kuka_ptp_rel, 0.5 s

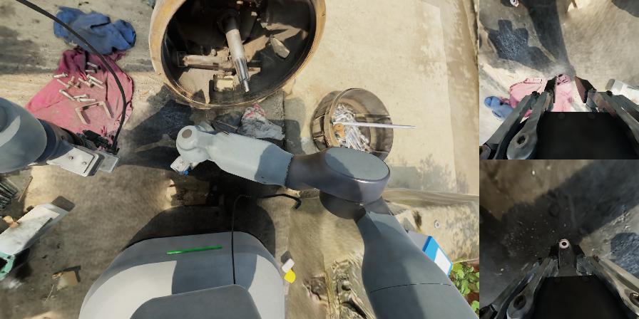R joints -16 79 -73 65 -24 -17 -55, 346 1 -4, 0 0 -100, 65 76 0, 20. L joints 22 -29 44 -109 25 25 71, 328 250 188, 1 1 -100, -91 42 0, 35. Camera 284 1 759, 5 -24 -97, 0 -97 24

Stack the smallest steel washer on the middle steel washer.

R: PTP_REL {A1 4.06, A2 -15.00, A3 1.77, A4 18.28, A5 1.79, A6 -5.78, A7 -2.92}
R: GRIP(14.6)
L: GRIP(36.1)
